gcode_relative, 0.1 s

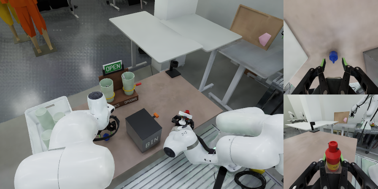R 246 -290 51, 48 -84 -27, -87 -50 0, 47. L 409 214 48, 0 1 -100, -26 -97 -1, 62. Camera -182 337 982, 59 -38 -72, -54 -84 1

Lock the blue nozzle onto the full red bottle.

T1 G91 G1 X0.0 Y0.1 Z3.9 A0.0 B0.0 C0.0 S6.8
T2 G91 G1 X-0.1 Y0.2 Z-3.9 A-0.2 B0.0 C0.1 S62.5
